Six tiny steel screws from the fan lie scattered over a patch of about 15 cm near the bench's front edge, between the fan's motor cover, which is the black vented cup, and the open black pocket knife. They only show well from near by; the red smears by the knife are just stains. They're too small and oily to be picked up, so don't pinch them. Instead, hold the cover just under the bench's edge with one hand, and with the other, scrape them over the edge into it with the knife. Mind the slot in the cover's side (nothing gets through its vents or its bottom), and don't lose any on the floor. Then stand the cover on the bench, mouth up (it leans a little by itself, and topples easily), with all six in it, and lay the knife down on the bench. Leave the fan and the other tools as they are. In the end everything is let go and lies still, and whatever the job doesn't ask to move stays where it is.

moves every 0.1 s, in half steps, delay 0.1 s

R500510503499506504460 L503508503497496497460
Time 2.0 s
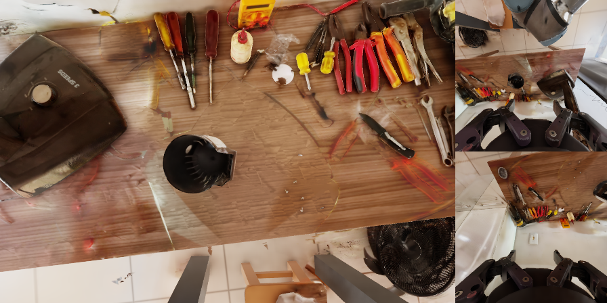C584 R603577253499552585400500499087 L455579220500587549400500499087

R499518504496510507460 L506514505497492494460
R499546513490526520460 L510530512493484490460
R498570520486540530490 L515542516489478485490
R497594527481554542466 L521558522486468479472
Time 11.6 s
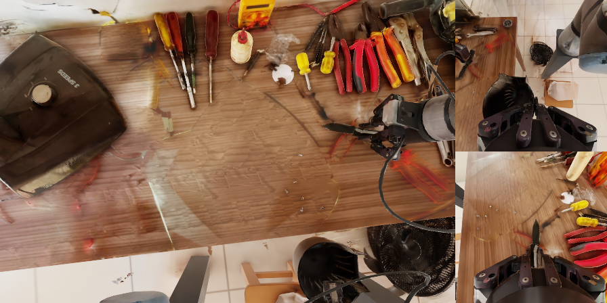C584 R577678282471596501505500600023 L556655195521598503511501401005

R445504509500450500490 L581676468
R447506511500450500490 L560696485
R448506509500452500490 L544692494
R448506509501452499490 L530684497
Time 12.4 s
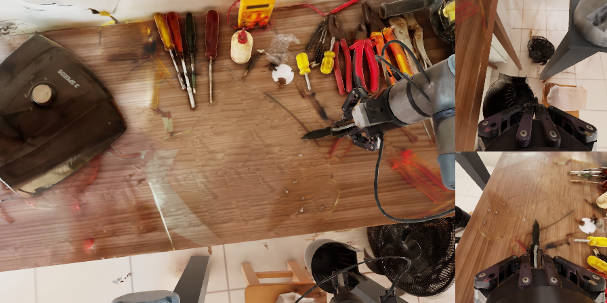C584 R565679284473596490466500594023 L566695193520598502512500401005

R464504507500464500490 L495566550
R466504507500468500490 L493538561
R473502505500474500490 L494516563
R478502504500480500490 L497504560
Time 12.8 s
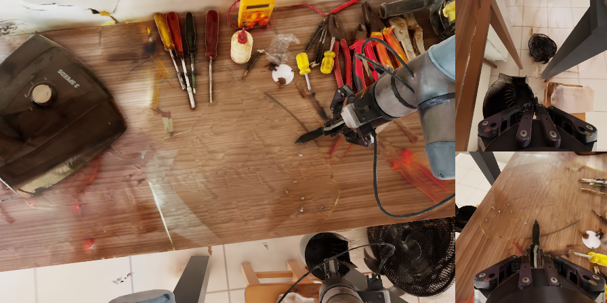C584 R561679284474596487453500588023 L565701199520598502512500401005

R483502504500484500490 L496498548
R486502503500486500490 L499496537
R490502502500490500490 L500496524
R493500502500494500490 L501498514
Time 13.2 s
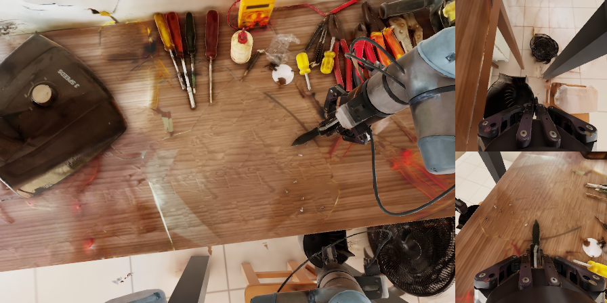C584 R559679285475596485448500586023 L565701204520598502512500401005

R496500502 L503498508
L503498506
L503498503
hold
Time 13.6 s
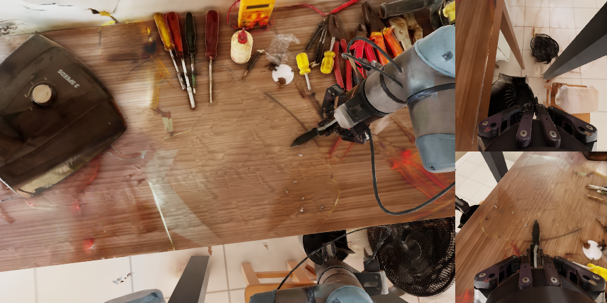C584 R559679285475596485448500585023 L565701205520598502512500401005

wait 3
R501508499
R500514497500500497490
R503520494
R502524491
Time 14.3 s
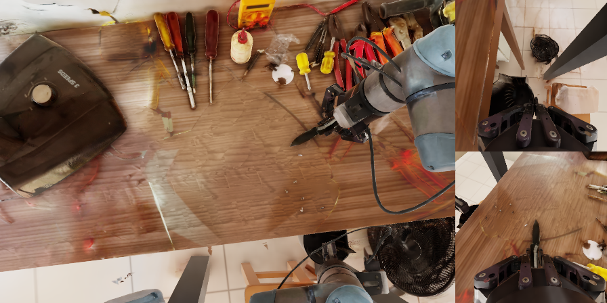C584 R559680285476596485447500585023 L565701205520598502512500401005

R504522487
R505518483
R506512479
R509508473
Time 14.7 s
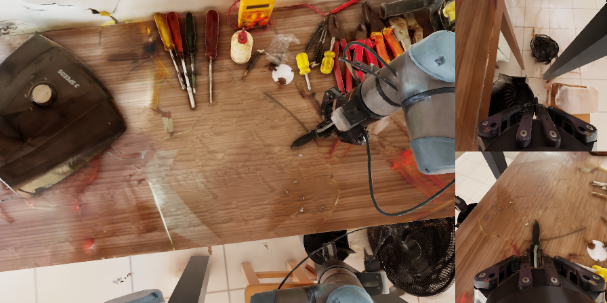C584 R559683283476596485447501585023 L565701205520598502512500401005

R511504467
R514500464
R515500460
R517498458
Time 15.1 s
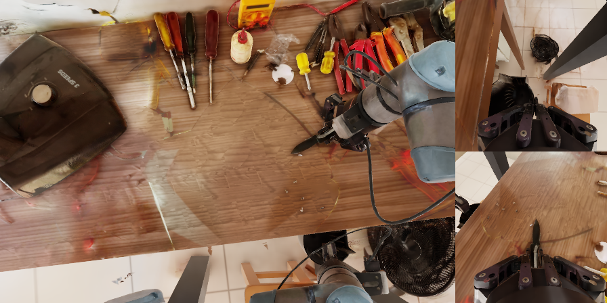C584 R560683279476596485447501585023 L565701205520598502512500401005

R518498457
R518498457501500499490
R518498457
R517500455
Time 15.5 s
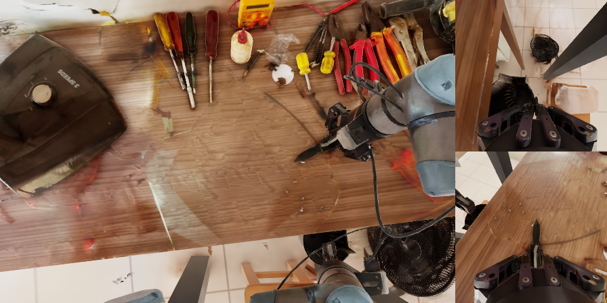C584 R562683274477596485447501585023 L565701205520598502512500401005

R517500455
R517500455
R517500455
R517500455
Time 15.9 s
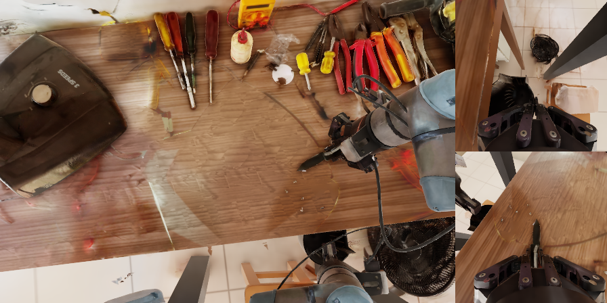C584 R564683269477596485447501585023 L565701205520598502512500401005

R518500454501500499490
R518500454
R518500454
R518500454
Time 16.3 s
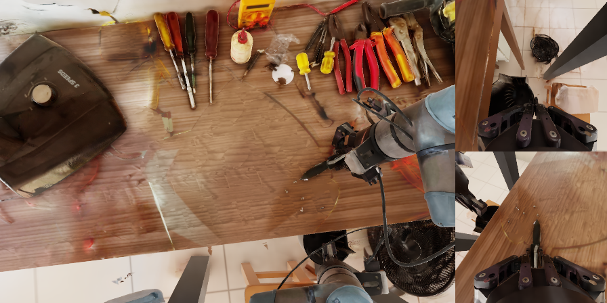C584 R566683264478596485447501585023 L565701205520598502512500401005

R517500455
R517500455
R517500455501500499490
R518500454
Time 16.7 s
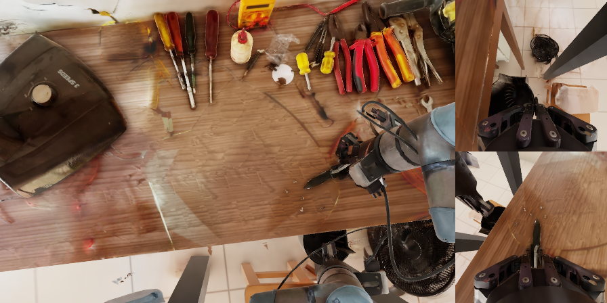C584 R568683258478596485447501585023 L565701205520598502512500401005

R518500454
R518500454
R518500454
R517500455
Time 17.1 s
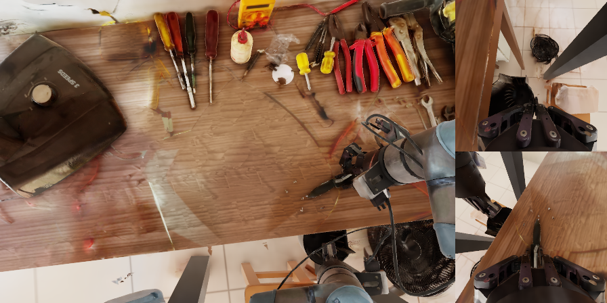C584 R570683253478597486447501585023 L565701205520598502512500401005

R517500455501502499490
R517500455
R518500454501506499490
R519500452501510499490
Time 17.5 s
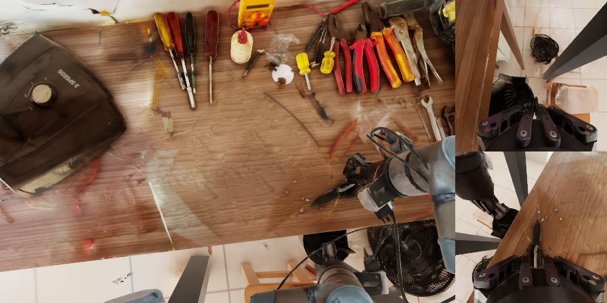C584 R572684248479597486447500585023 L565701205520598502512500401005

R519500450501514499490
R520500448501518499490
R519500447501520499490
R519500447501520499490
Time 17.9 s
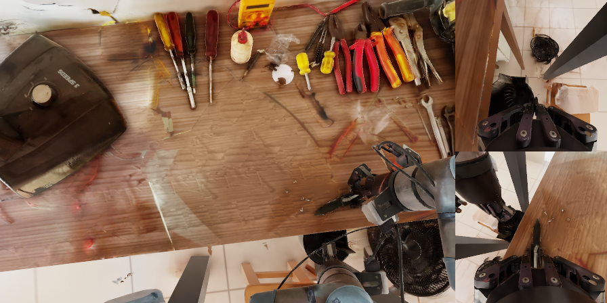C584 R574684243478597488452500588023 L565701205520598502512500401005

R518500445501522499490
R518500445501522499490
R516500444500524500490
R515500443500526500490
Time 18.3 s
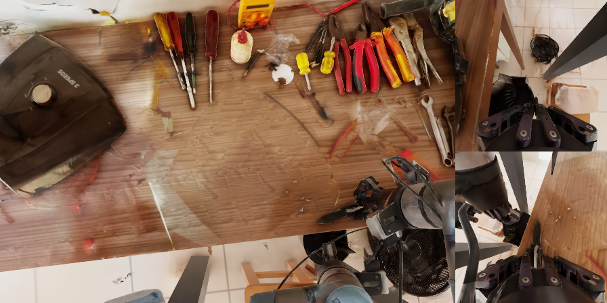C584 R576684235478597490462500592023 L565701205520598502512500401005

R513500444500526500490
R512500443500524500490
R509500449500520500490
R508500453500514500490
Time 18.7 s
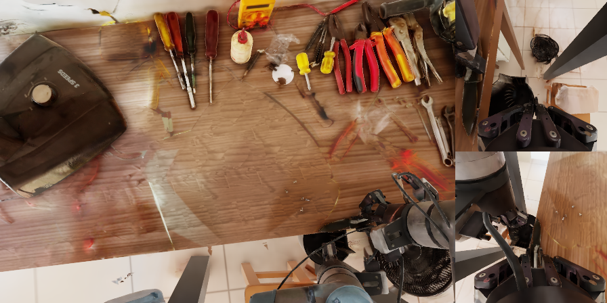C584 R578683229477597492471501596023 L565701205520598502512500401005

R504498463501508501490
R503494473
R500482492
R498470509
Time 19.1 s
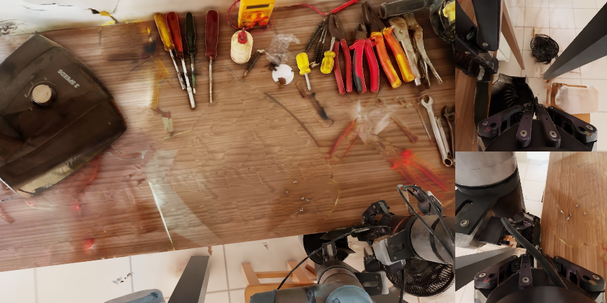C584 R578683226477597493473500596023 L565701205520598502512500401005

R496472513
R496478516
R498486509
R497492506
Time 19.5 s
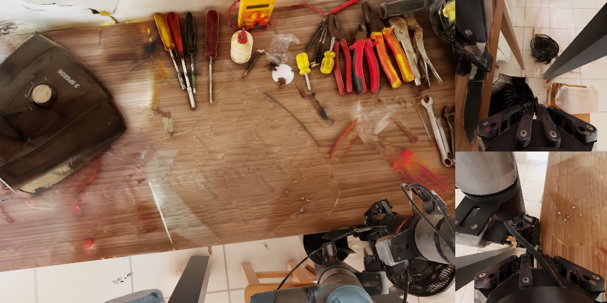C584 R578680227477597493473500596023 L565701205520598502512500401005

R499496501
hold
R470494538500488500490 L496500499
R444490576500478500490 L490500499
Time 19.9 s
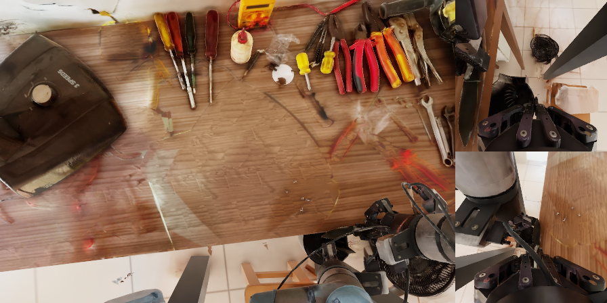C584 R578680228477597494473500596023 L565701205520598502512500401005

R414492614500466500490 L474500495
R393496638500458500490 L459502495
R379502652500454500490 L452502494
R371506658499450499490 L449502494
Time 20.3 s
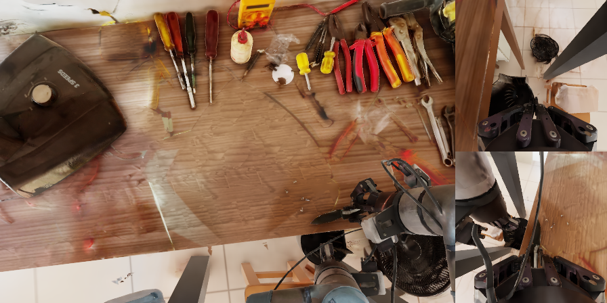C584 R568678241478597491460500591023 L562701204520598502512500401005

R378510651499452499490 L456500495
R384510641499456499490 L466500496
R408510611500464500490 L476500497
R430508585500474500490 L486500498
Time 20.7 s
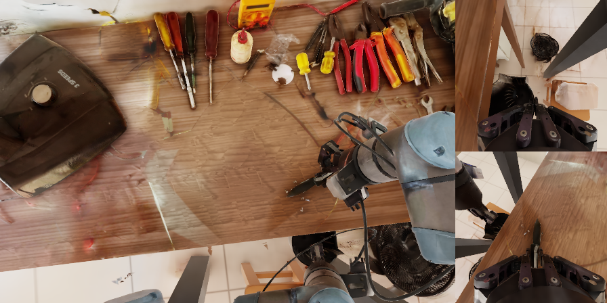C584 R552679261480597486441500581023 L557701204520598503512500401005

R456508554500482500490 L491500498
R473506532500490500490 L494502497
R487504518 L496502499
R493504507
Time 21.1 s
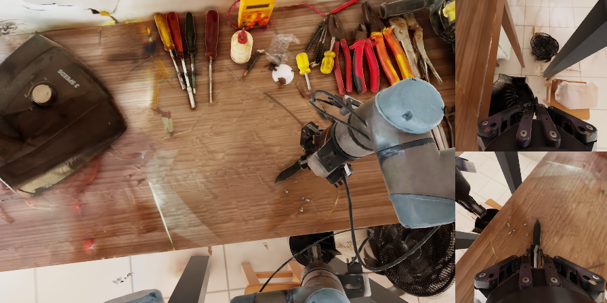C584 R548679266481597485437500578023 L556701204520598503512500401005

R497504503
hold
hold
hold
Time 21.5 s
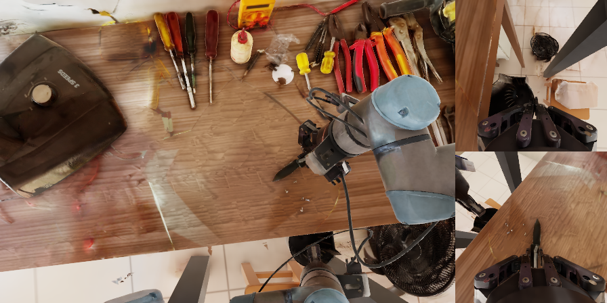C584 R547679266481597485437500577023 L556701204520598502512500401005

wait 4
R508500494500506500490 L493498499
R514500488500514500490 L484498499
R534500472500534500490 L469498496
R549498458500552500490 L456498495
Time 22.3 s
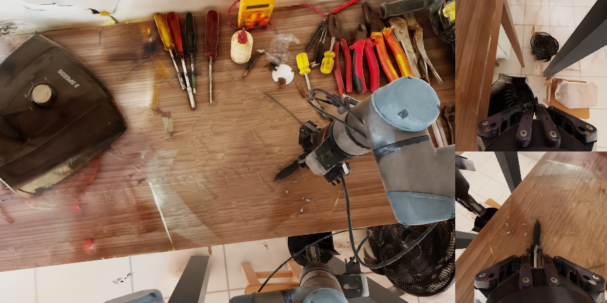C584 R548680266481597485439500580023 L555701203520598502512500401005

R566498443500570500490 L456498495
R578498433500582500490 L460498496
R583498427500590500490 L473498497
R586498424500592500490 L483498498
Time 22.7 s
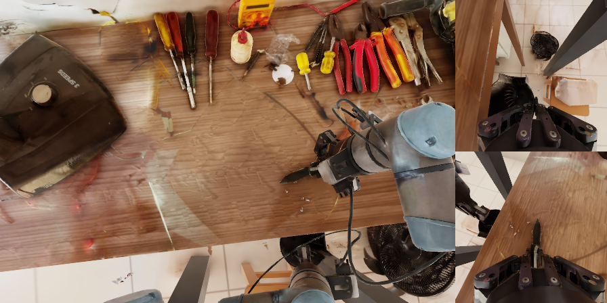C584 R558680258478597493470500595023 L550701203520598502512500401005

R575498433500580500490 L490498499
R563498444500568500490 L496498499
R542506460500546500490
R524514473500528500490
